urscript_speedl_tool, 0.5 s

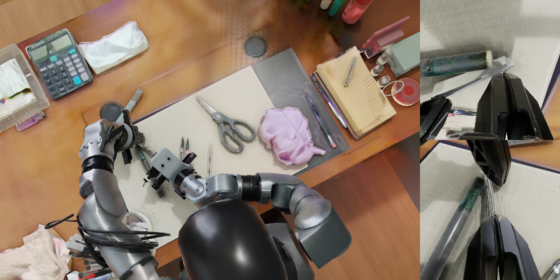R -128 921 140, -64 53 56, 66 1 75, 0. L -170 930 188, 33 93 15, -30 -5 95, 0. Camera 944, 0 98 19, 100 0 0

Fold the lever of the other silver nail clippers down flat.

speedl(in_tool([0.001, -0.002, -0.001, 0.01, 0.00, 0.00]), a=5) # right
rq_move(255) # right
speedl(in_tool([0.001, 0.001, -0.002, 0.00, 0.00, 0.00]), a=5) # left
rq_move(255) # left
